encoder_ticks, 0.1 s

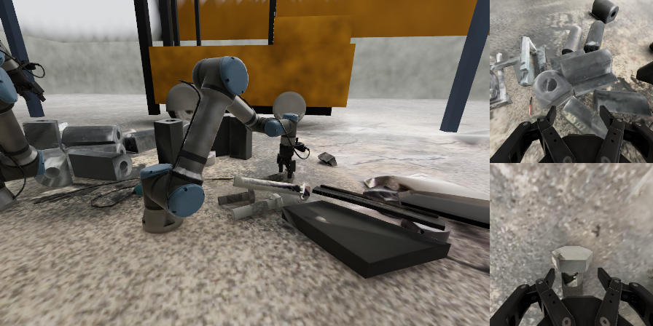R joints -126 -120 -94 -57 91 26, 436 -861 45, 0 0 -100, -88 -47 0, 87. L joints -45 -53 -110 -85 72 41, 370 449 416, 48 1 -87, 0 -100 -1, 88. Camera -710 -795 509, 94 12 -33, 13 -99 1
615,686,975,1400,3088,2338,87,1536,1446,794,1075,2869,2520,88

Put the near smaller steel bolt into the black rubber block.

615,675,966,1419,3089,2339,87,1536,1446,794,1075,2869,2520,88
